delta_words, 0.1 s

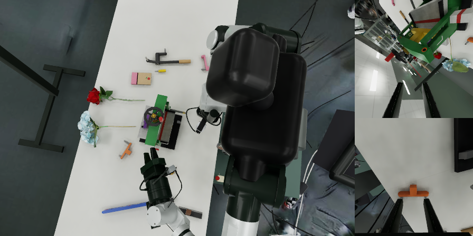R 156 1179 280, 0 100 0, -87 0 49, 40. L -110 953 70, -27 26 93, -62 69 -38, 36. Camera 1250, 0 97 22, 100 0 0

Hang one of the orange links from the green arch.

R right 1 down 21 away 2 tipaway 0 close 1 L right 0 close 1
